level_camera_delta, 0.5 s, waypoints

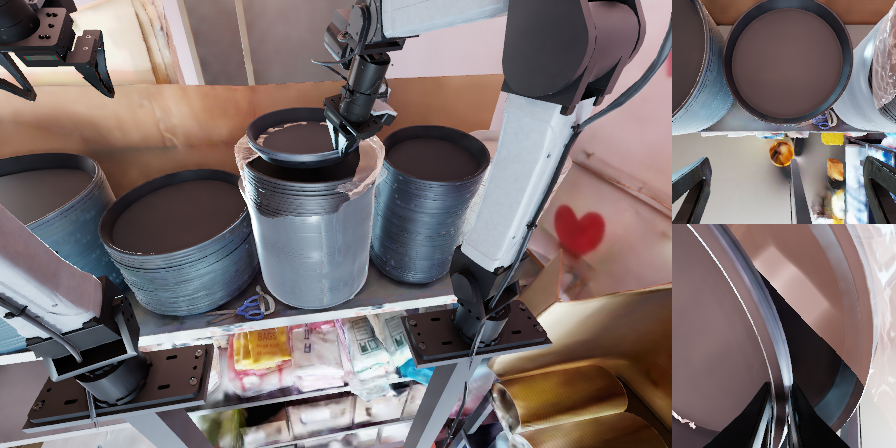R 12 263 580, -24 92 30, 61 38 -69, 12. L -374 114 447, -10 88 47, 99 2 17, 98. Camera 697, 0 62 78, 100 0 0

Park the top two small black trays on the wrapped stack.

R498530494497498501488
